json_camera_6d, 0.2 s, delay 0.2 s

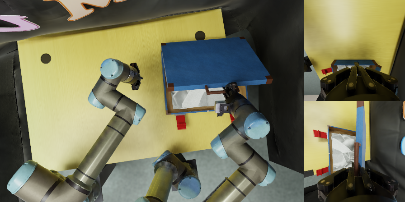R 316 -45 1017, -4 -42 91, -7 -90 -42, 15. L -58 -111 1155, 30 1 95, -8 -100 4, 1. Camera 1379, 0 -4 -100
{"right": {"position": [0.316, -0.045, 1.017], "rotation": [-0.997, 0.077, -0.003, -0.068, -0.903, -0.425], "gripper": 0.015}, "left": {"position": [-0.058, -0.111, 1.155], "rotation": [-0.952, 0.087, 0.295, -0.080, -0.996, 0.036], "gripper": 0.001}}

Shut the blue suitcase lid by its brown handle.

{"right": {"position": [0.319, -0.035, 1.030], "rotation": [-0.997, 0.076, -0.003, -0.068, -0.908, -0.414], "gripper": 0.000}, "left": {"position": [-0.058, -0.111, 1.155], "rotation": [-0.952, 0.088, 0.294, -0.081, -0.996, 0.036], "gripper": 0.001}}
